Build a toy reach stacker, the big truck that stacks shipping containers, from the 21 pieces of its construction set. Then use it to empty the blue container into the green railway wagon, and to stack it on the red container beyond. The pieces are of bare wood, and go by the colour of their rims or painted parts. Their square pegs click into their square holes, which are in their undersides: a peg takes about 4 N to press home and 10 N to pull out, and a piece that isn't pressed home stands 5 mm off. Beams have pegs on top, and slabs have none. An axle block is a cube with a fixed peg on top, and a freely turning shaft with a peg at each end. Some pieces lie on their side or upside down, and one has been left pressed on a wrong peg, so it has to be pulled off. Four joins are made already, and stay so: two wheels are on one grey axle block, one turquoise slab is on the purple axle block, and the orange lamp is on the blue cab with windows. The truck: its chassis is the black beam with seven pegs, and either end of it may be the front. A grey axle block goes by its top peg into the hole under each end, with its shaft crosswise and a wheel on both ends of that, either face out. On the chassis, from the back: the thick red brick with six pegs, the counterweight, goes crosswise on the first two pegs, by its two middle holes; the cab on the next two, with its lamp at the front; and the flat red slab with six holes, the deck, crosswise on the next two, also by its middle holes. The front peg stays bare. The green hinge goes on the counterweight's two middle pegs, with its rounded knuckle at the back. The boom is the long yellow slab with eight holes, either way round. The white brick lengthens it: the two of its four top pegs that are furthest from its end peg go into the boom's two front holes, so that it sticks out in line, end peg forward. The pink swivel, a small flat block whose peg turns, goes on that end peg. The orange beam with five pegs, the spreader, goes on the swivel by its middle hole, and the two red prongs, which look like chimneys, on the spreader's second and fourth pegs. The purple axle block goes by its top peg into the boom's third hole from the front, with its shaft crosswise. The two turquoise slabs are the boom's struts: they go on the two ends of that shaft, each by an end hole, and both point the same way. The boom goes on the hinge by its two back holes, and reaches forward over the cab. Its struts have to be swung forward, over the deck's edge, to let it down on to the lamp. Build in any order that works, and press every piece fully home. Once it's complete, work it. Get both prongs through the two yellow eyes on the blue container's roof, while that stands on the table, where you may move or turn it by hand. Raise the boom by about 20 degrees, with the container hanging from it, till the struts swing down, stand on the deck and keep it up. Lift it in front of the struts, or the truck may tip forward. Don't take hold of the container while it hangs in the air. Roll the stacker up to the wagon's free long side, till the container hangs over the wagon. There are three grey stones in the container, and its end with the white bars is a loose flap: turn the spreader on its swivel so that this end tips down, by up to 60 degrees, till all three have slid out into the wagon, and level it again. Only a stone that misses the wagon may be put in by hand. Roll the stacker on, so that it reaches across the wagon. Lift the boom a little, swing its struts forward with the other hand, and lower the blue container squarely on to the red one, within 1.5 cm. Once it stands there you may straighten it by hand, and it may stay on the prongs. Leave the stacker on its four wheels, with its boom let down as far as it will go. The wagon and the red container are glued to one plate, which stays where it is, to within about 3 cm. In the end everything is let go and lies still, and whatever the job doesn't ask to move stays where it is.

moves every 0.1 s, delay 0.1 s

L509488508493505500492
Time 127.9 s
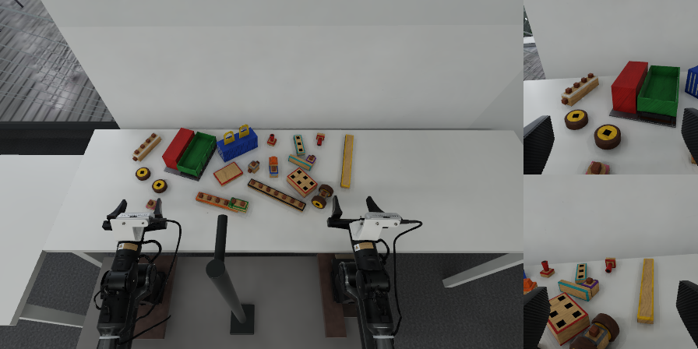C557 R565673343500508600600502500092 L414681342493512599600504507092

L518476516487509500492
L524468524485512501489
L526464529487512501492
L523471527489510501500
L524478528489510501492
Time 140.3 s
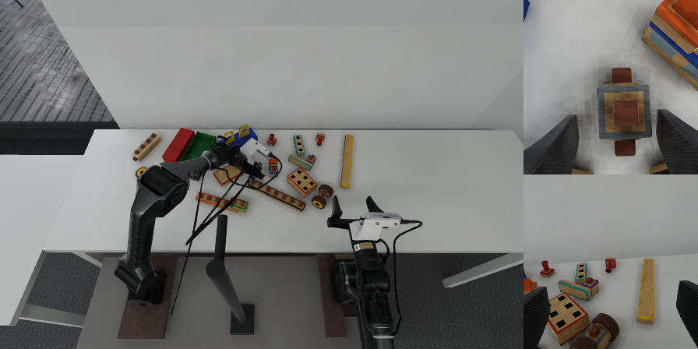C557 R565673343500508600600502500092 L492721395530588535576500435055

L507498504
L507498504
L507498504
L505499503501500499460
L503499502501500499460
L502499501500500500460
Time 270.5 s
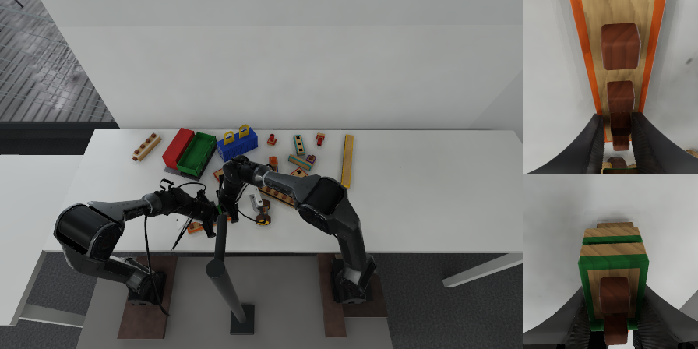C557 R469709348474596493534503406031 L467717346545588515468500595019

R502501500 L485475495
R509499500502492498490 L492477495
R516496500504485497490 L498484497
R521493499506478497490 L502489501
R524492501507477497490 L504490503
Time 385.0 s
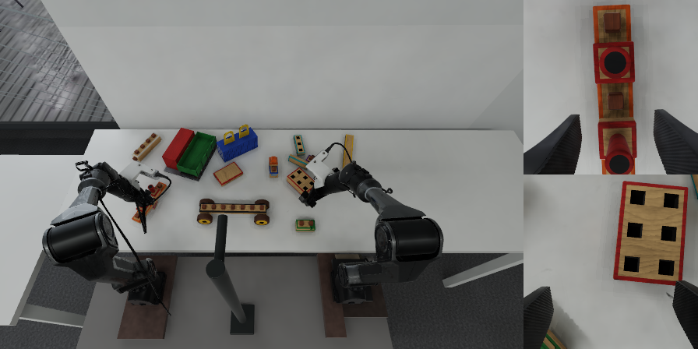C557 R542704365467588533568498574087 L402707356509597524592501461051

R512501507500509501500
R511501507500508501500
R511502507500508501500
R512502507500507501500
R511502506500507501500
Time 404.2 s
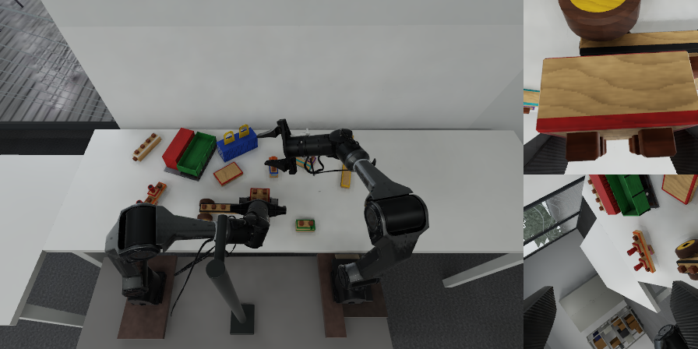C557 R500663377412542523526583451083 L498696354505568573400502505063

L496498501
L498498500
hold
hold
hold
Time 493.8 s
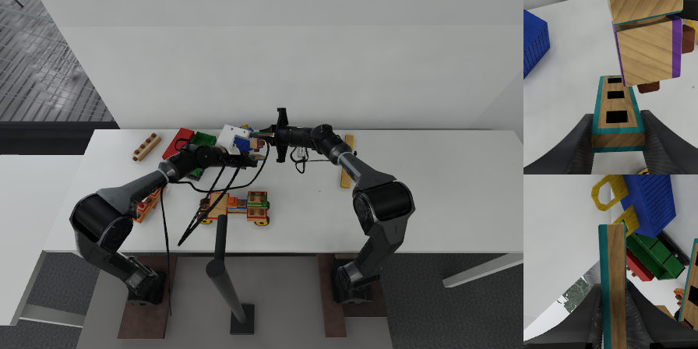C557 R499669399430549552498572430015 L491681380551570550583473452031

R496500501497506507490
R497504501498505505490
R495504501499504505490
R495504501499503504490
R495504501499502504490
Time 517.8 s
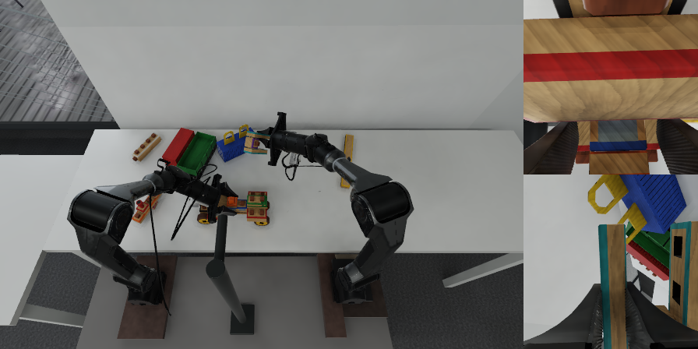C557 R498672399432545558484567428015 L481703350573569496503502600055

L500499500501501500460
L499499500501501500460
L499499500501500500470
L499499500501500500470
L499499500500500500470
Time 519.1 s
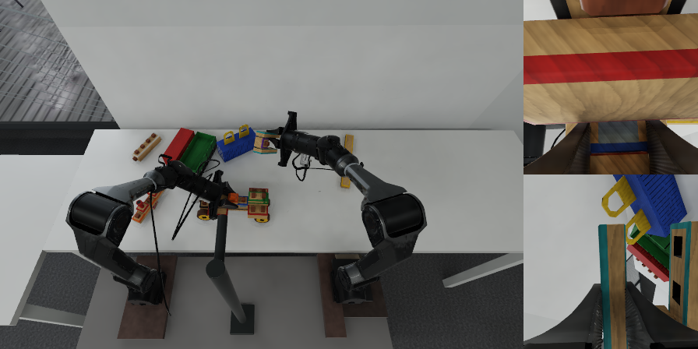C557 R508666395435544562485573433015 L485700353570571496504501600031

R537489486505503495490 L542486525501498496490
R538490487504503495490 L542487528501497497490
R537491488504503495490 L543485530502496497490
R537492488504504495490 L543484531502496496490
R538492488504504495490 L543482531503496496490
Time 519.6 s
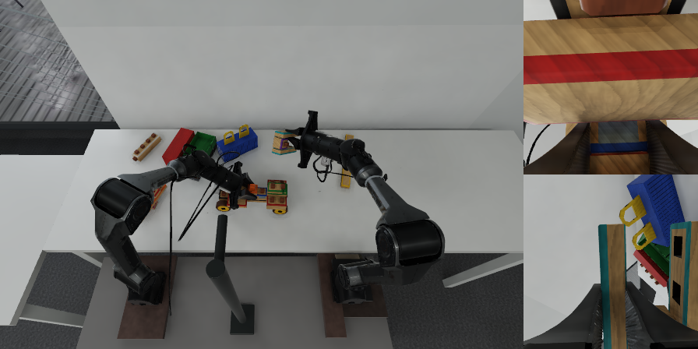C557 R523658389439542567489579440015 L501700362570571495504503600031

R538493488504504496490 L542481530503496496490
R526498494502503497490 L543479531504496496490
R514503498 L544476531504496495490
R506507502 L543474531505495495490
R505507503 L543472532505495495490
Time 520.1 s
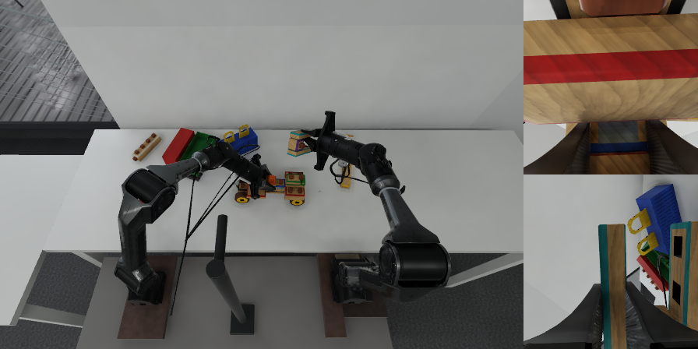C557 R531654385441541570491582444015 L516702371570572495503505600031

R505507504498503500490 L544470532506495494490
R505507504498503500490 L543468532506495494490
R505506504498503500490 L543467531505496494490
R504505503 L540467530505495494490
R503504503 L535466529506495494490
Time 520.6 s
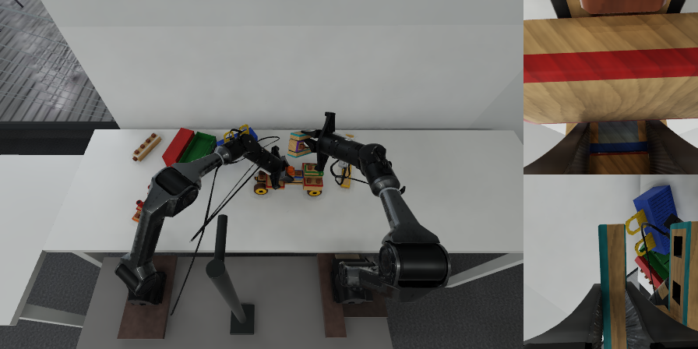C557 R531655385442542569491582443015 L532703380570571494503505600031

R502503503 L529467527506494494490
R501502503 L521472524506494494490
R501501502 L514477521506493494490
L509480521507493494490
L507482521507493495490
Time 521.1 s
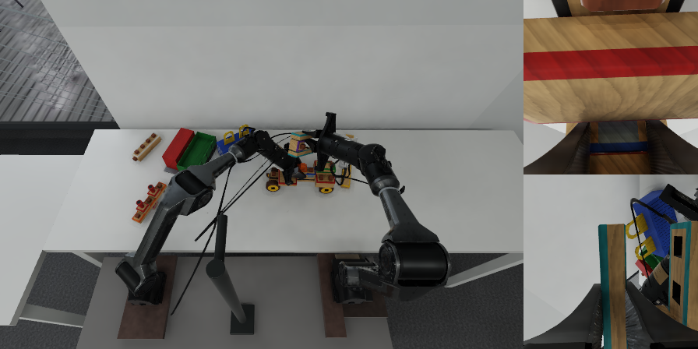C557 R532656386443542570490581443015 L540703382570571493504506600031

L506484522507493495490
L505485522507492495490
L503487522506492495490
L502490523506492495490
L501491523506492496490
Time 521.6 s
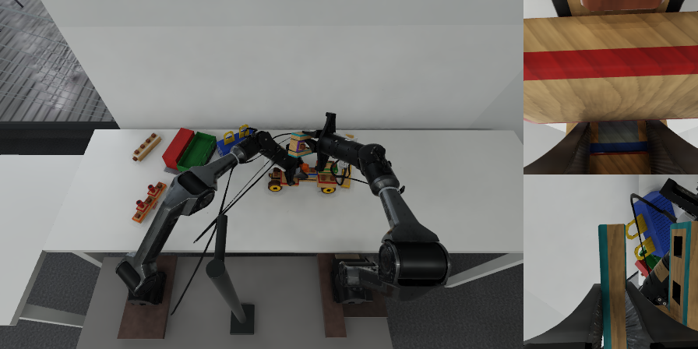C557 R532656386443543570490581442015 L542704382571570493505505600031

L500490522506492496490
L500490522506492496490
L500490522506492497490
L499490523506492497490
L500490522506492497490
L499490522506492497490
L499490522506492497490
L499491519505494497490
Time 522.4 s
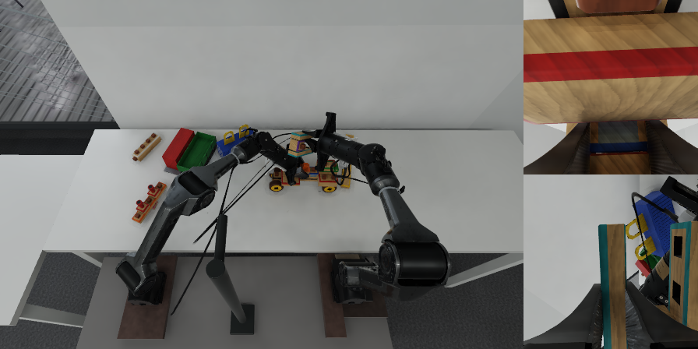C557 R532656386443542570490581443015 L542704383572569496502504600031

L498491516505495497490
L498491513504496498490
L498491511504497498490
L498491510503497498490
L499492508503498498490
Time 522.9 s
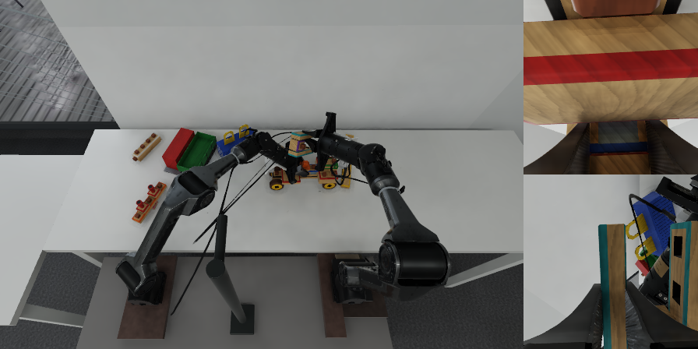C557 R532656386443542570490581443015 L542704386573569499498503600031

L499492506503499499490
L501492502
L502493500
L503493499
L503493499
L502493499
L502494499
L502494499
L502494499
L502495499
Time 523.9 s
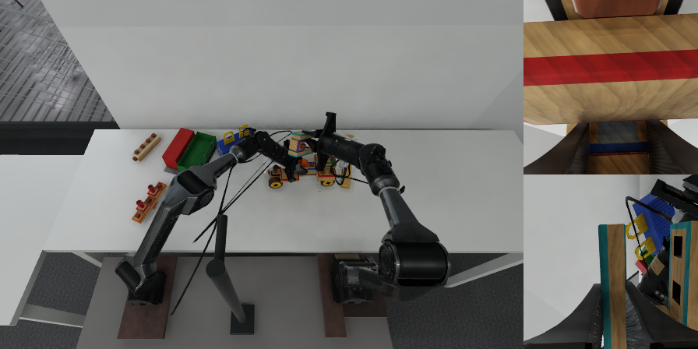C557 R532656386443542570490581443015 L541704388573569502497501600031

L502495498
L502496498
L502496498
L502496498
L502496498
L501497498
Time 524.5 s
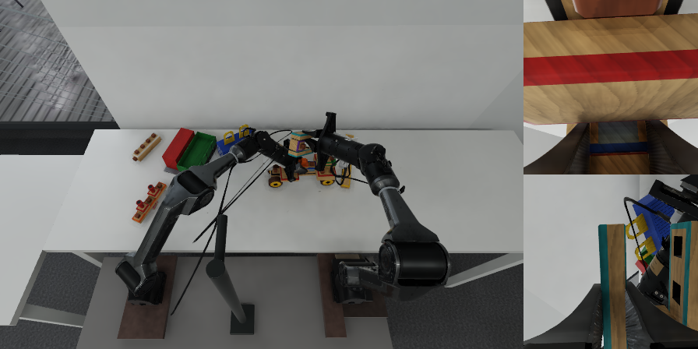C557 R532656386443542570490581443015 L541704388572569502497500600031

L501497499
L501498499
L501498499
L501497499
L500498499
L500498499
L501498499
L501498499
L500498499
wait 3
L501499499499500499521
L501499499499500499521
L501499499500500499517
L498508499
L497515500499500503500
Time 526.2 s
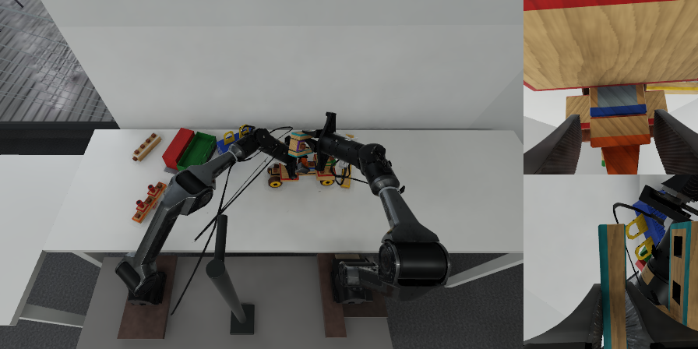C557 R532656386443542570490581443015 L542699388575566503497499600051

L497515500498500503500
L498513500498500502500
L491509500499500503500
L484503499499501504500
L477490499500500503500
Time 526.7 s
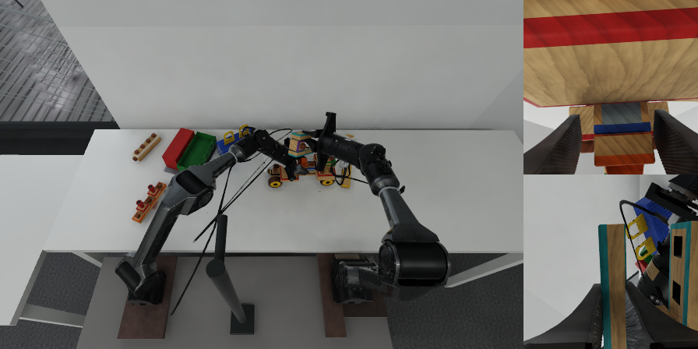C557 R532656386443542570490581443015 L540703388573568502497501600051

L472476499
R500510496497499496490 L466472497
R501520492494498491490 L462475496
R501523490493498489490 L464482496
R501526489491498487490 L464485495
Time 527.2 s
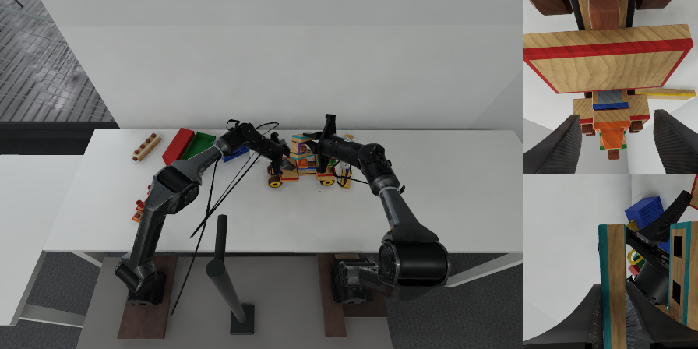C557 R533660385446550568496579439015 L526693389572569504495498600051

R501528488490497486490 L463485494498502501500
R501525489491498487490 L466487493498503501500
R502525490492498486490 L466487493498503500500
R503526490492499485490 L463487493497503500500
R504524492493499486490 L466489493497503500500
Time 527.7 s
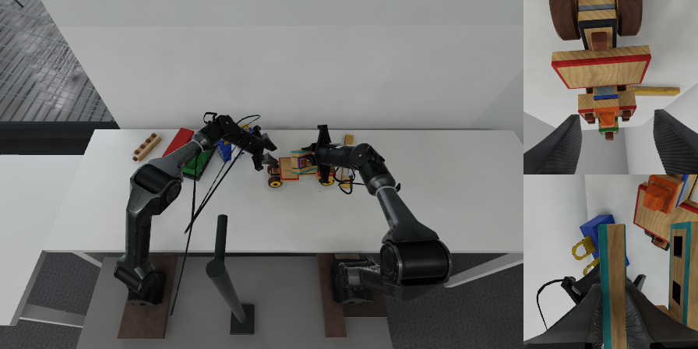C557 R534671378453568556513568428015 L511687390572569505495497600051

R505527491492499484490 L479494493497502500500
R505531491491498481490 L492500492497502500500
R506535489491498479490 L501504491496503500500
R507536489491497478490 L503505491496503500500
R508536490491497478490 L503504492496503500500
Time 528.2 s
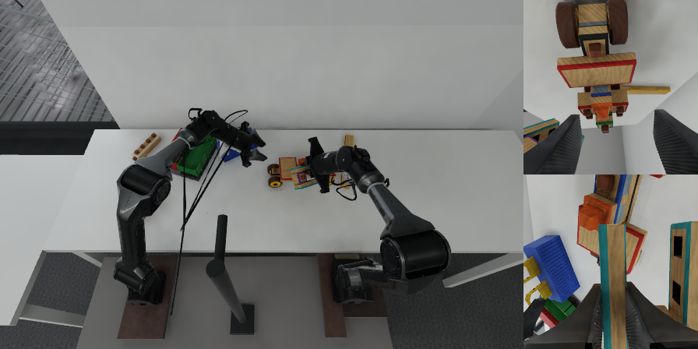C557 R535684372470586542530550419015 L505684390572569506495496600051

R508537489490497478490 L503504492496503500500
R509536489490497478490 L503504493497502500500
R509535489491496478490 L502504496
R509535489491495477490 L502504498
R509536489491495477490 L501504499
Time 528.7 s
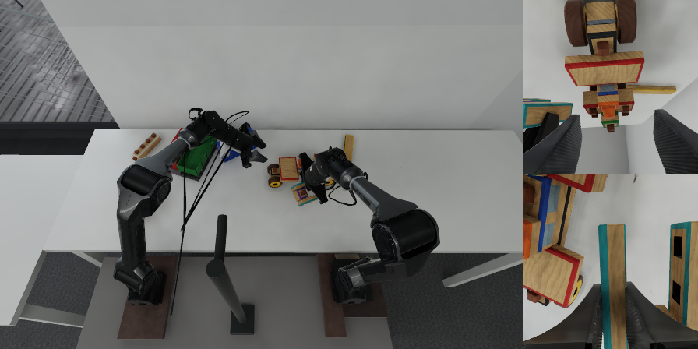C557 R537699365493597524542525413015 L505684389572569504496498600051

R510535489491495477490 L500503499
R511531490492494478490 L500502500
R511524492494495482490
R511520495496495487490
R510517498498496490490
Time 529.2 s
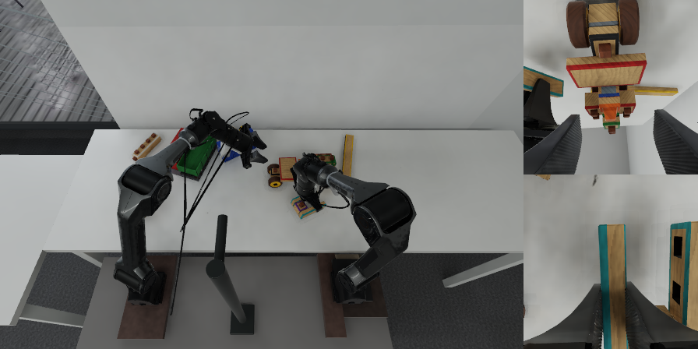C557 R538711361512599512548505412015 L506684389572570503497499600051

R510515499500496492490
R509513499501495493490
R509512499501495493490
R510512498500495493490
R510509498500495493490
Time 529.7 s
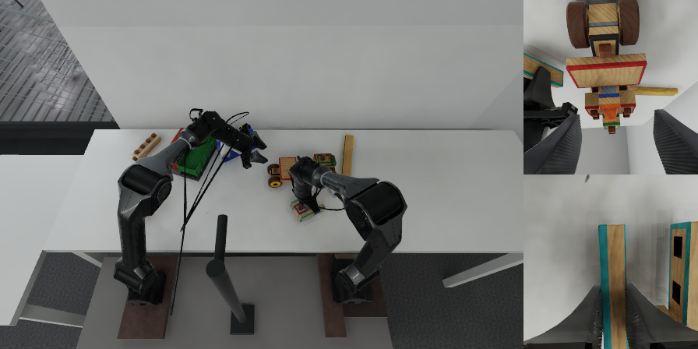C557 R538716361514598510548502412015 L506684389572570503497499600051

R510509498500495494490
R510509498500495494490
R510509498501495494490
R511507497501496494490
R511504497501495494490
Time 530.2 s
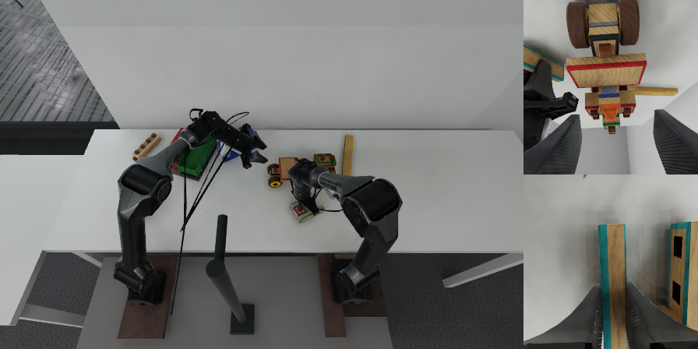C557 R538718361515598510548502412015 L506684389572570503497499600051

R510503497500495494490
R510502497500495494490
R510502497500495494490
R510502498500495494490
R509501498500496495490
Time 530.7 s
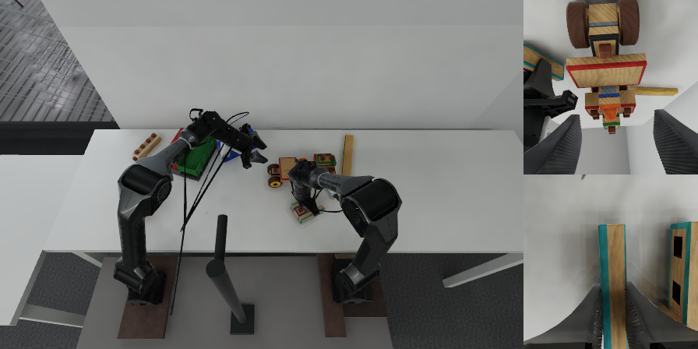C557 R539719361517598511550501413015 L506684389572570503497499600051

R506501499500497497490
R504500498
R502500499
hold
hold
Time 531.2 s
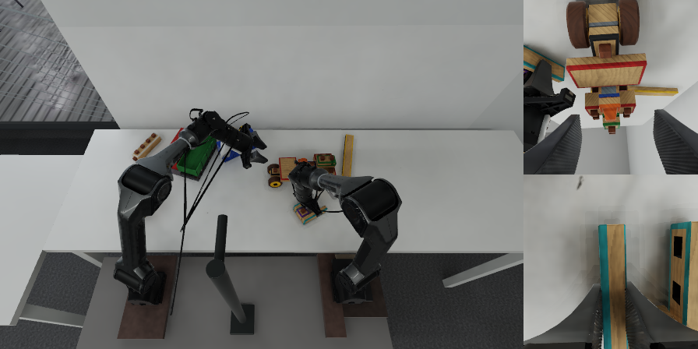C557 R541719360519598511552499415015 L506684389572570503497499600051

hold
R500499500500500500514
R500499500500500500508
R500499500500500500505
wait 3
R498492499
R496484498
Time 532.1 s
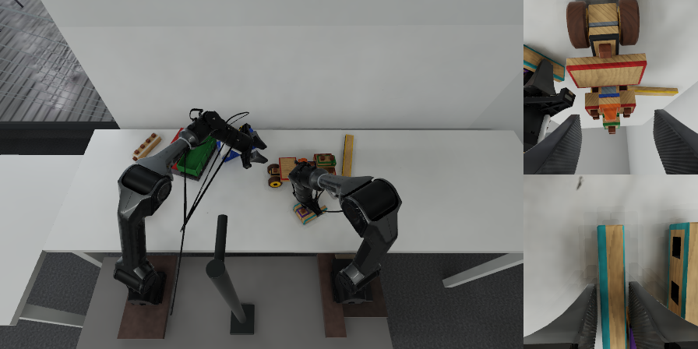C557 R541719360520597511552499415023 L506684389572570503497499600051

R494471497
R491463495
R504464493502497504500 L502502498503504501500
R517468491503494506500 L505503496506508502500
R527472491505491506500 L507504494509512503500
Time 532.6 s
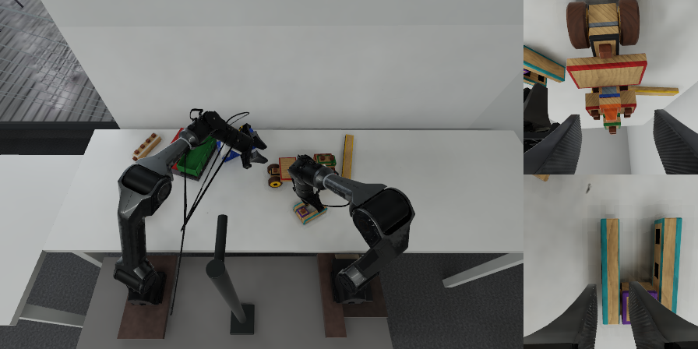C557 R541705358516597515556503417023 L506685388572570502500497600051

R523483492503493504500 L505503495507509502500
R523485493503493504500 L504503495508509503500
R525482494504491506500 L504503496509510503500
R529478493505490507500 L506504495510512504500
R519485496504492505500 L504503496508509503500
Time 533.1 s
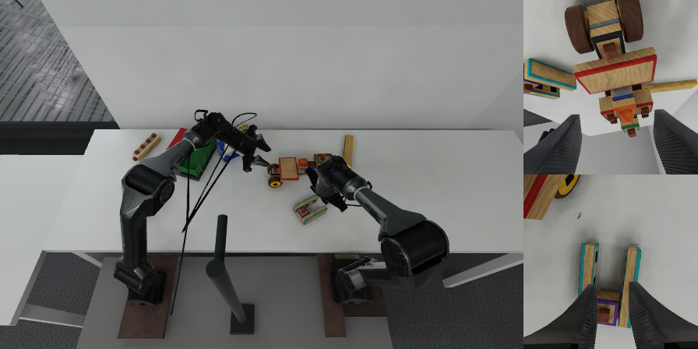C557 R553695354508597522565512425023 L509686385570572499515487598051

R519485496505491505500 L504503496508509503500
R522482497507490505500 L504504496509511503500
R527478496508488506500 L506504495511513504500
R517485499506491505500 L504503496508509503500
R517486498509490502500 L505504495510511503500
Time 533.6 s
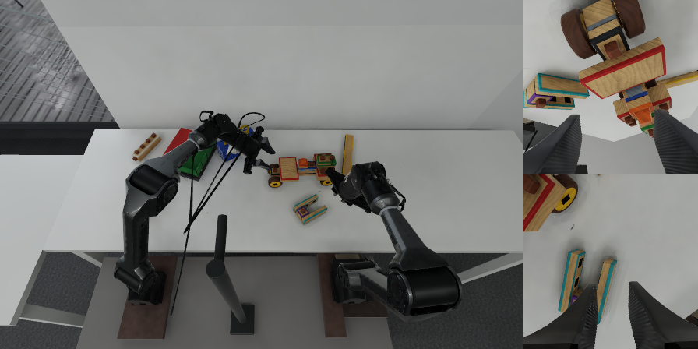C557 R564687350499596529574520436023 L511688383567574497529477593051

R522484497513489500500 L506505495512513504500
R518487500512491500500 L505504496511512504500
R517488500515489498500 L506504495512513504495
R518488500517489497500 L507505494514515505495
R520488500520489493500 L509506493516518505500
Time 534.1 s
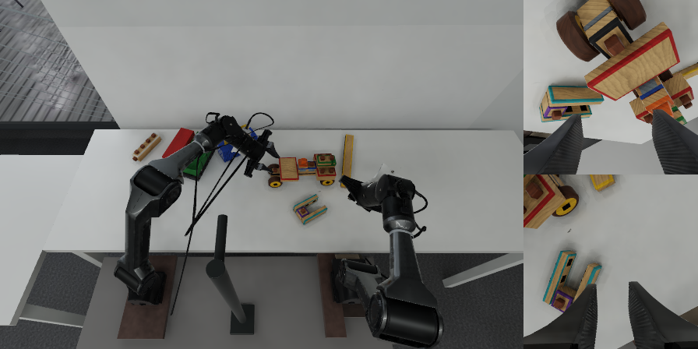C557 R572682344497591542584525452023 L514690379563577495546467582047

R519488502522489491500 L509506493517520506500
R518489504521492487500 L509506493518520506500
R519488506521494484500 L509506494518520506500
R520488508519497483500 L509506494518519505500
R522487508518499481500 L509506495518519505500
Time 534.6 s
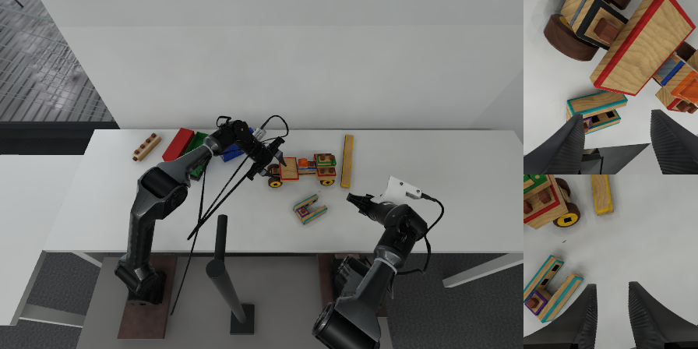C557 R578680339506579561595515472023 L518693374557582494569457558047

R524486508517501480500 L509506496519519505500
R525486507516503480500 L509505497520519505500
R520487510513504487500 L510504498520519505495
R515487512510504495500 L510503500520519504495
R513488513509505500500 L511503501521519504500
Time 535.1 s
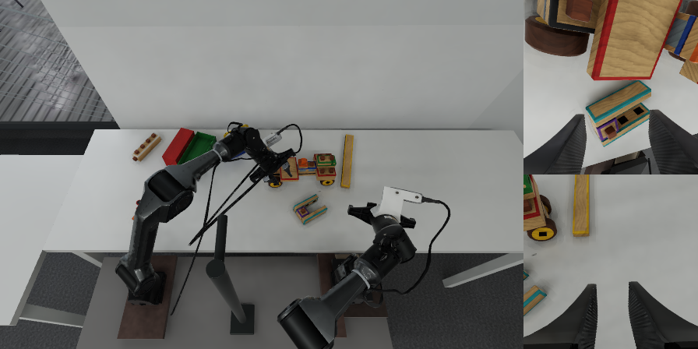C557 R582679338521569570597494476023 L521697369549587495584454527042

R511488513508504502500 L511504502521519504500
R511489512508505503500 L511503502522519504500
R511489512508505503500 L511503502522519503500
R509490511507504503500 L512502503522519503500
R508492508505503502500 L512502503522519503500
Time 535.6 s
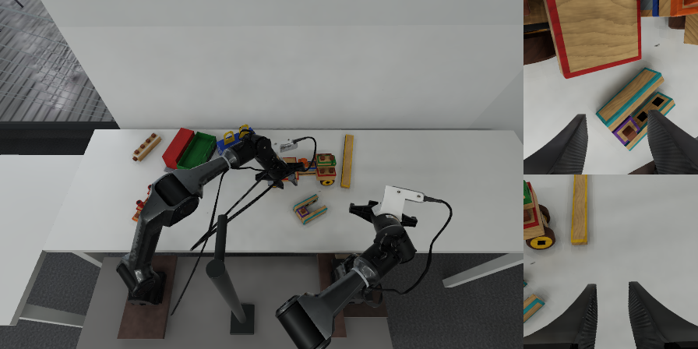C557 R584677340522565572597496474023 L525700365544590500589456492042

R505495505503502501500 L511503502522519504500
R503496502 L512502503522519503500
R501497501 L512502503522519503500
L512502504522519503500
L511502504523519503500
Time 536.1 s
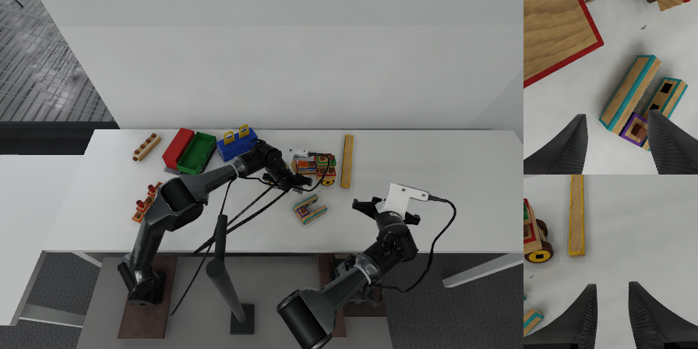C557 R585676341523564574596497472023 L529703361540591506585466459042

L511502504523520503500
L512502504523520503500
L513501504523520503500
L510499507518514501500
L509498507517513500500
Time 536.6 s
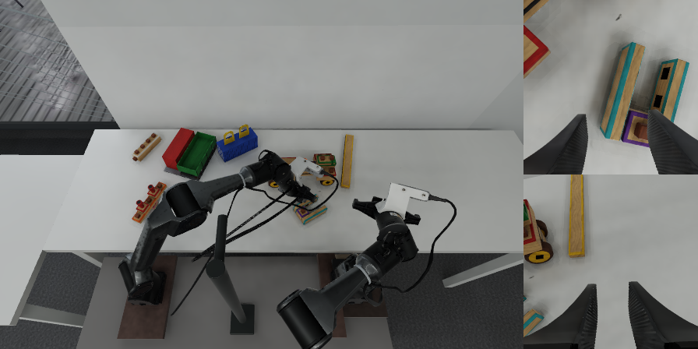C557 R585676341523563574596497472023 L533707357538592513572480433042

L509497508517512500500
L509496508518513500500
L510495508518513500500
L510495508517513500500
L511495508517513500500
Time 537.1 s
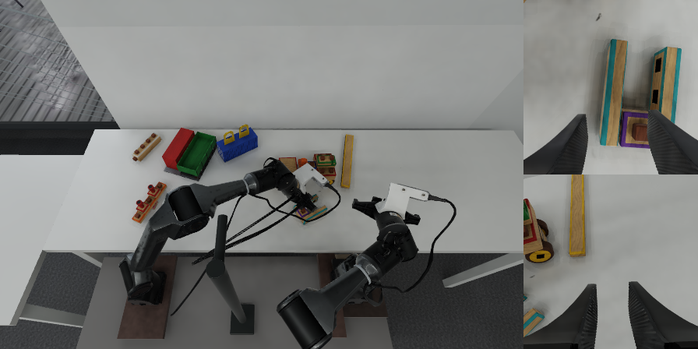C557 R585676341523564574596497473023 L535708356537591518560491421042

L510495509516511499500
L508494510513508498500
L506492511511505497500
L505491513510503497500
L505490513509502497500
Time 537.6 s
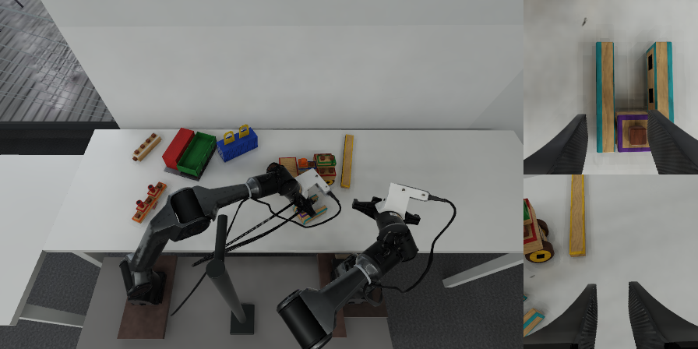C557 R585676341523564574596497473023 L535710355537591520554497416042

L505489512509502497500
L505490510507502497500
L504492506505501498500
L502494503503501498500
L501495502
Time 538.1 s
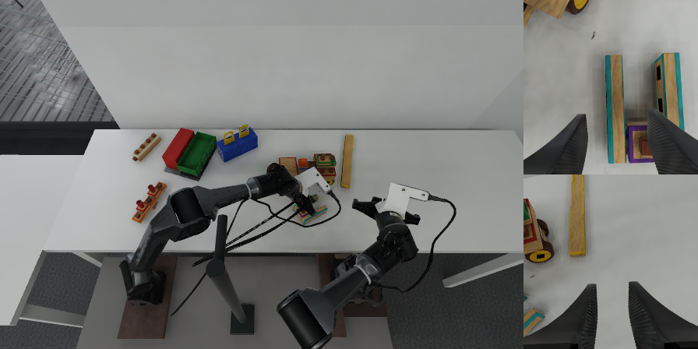C557 R585676341523564574596497473023 L537709358539588525552502414042

L501496501
L500497500
hold
hold
hold
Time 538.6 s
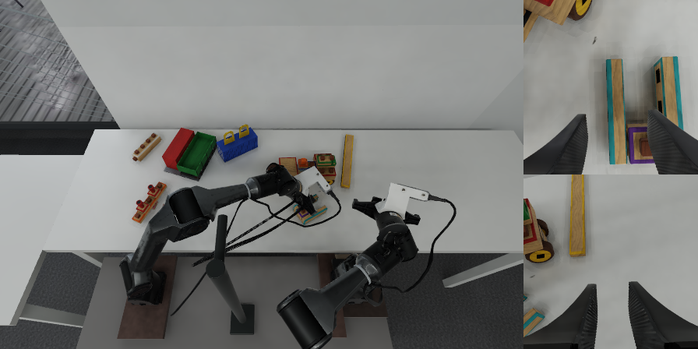C557 R585676341523564574596497473023 L537708358540588526551502414042

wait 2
L507513504
L515525509500501500500
L514523508
L513526508
L513526508
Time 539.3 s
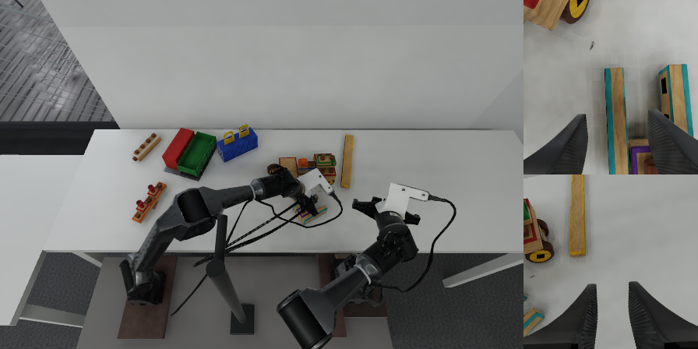C557 R585676341523564574596497473023 L540714360540588526550502414042

L513520508
L509515506
L505508504
L504502503
L503500502
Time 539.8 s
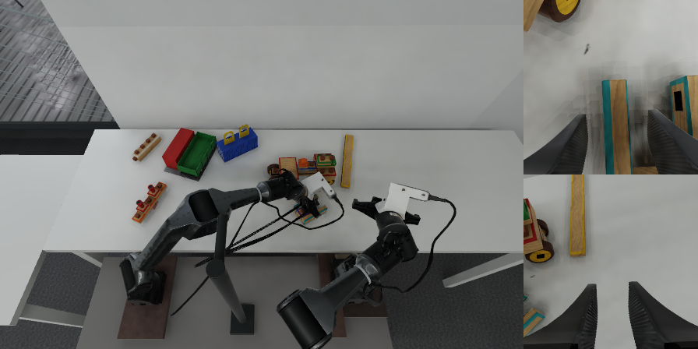C557 R585676341523564574596497473023 L543720361540588526550502414042

L502500502
L502501502
L502501502
L501501501500500499460
L500501501500500499460
L500500501500500500474
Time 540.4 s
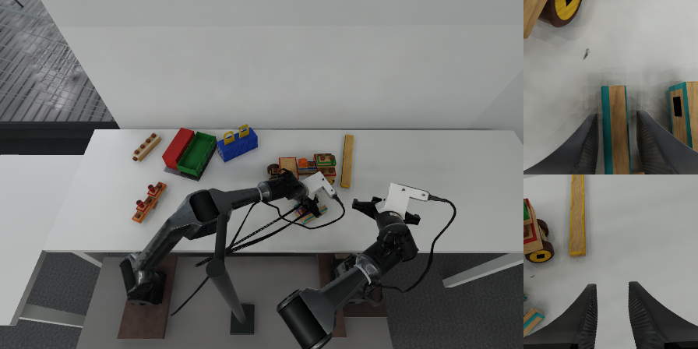C557 R585676341523564574596497473023 L544720362541587526550502414015

L499501500499500500486
L498501500499500500486
L499501500500500501486
hold
hold
